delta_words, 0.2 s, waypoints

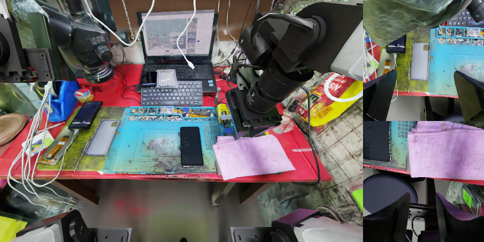R 158 302 228, -5 95 31, 99 0 17, 38. L -279 170 279, -1 56 83, 100 -2 3, 87. Camera 468, 0 75 66, 100 0 0

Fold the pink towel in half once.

R left 24 down 55 away 1 tipaway 2 cw 1 close 6
